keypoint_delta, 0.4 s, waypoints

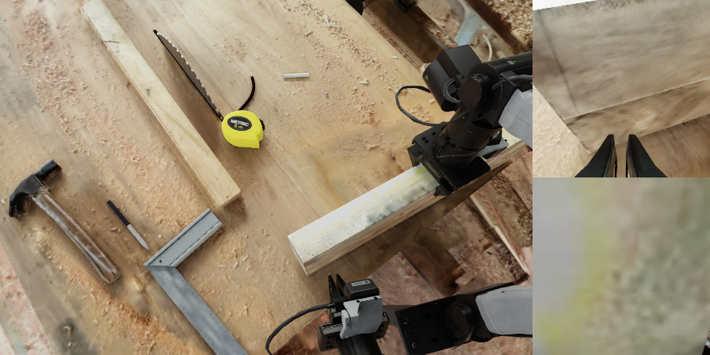R 285 585 206, 4 99 -13, 48 -13 -87, 50. L 114 614 33, -18 44 88, 98 2 19, 10. Camera 701, 0 94 34, 100 0 0

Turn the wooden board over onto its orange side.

R491449527507493491469511561 L485499525496502499504502501
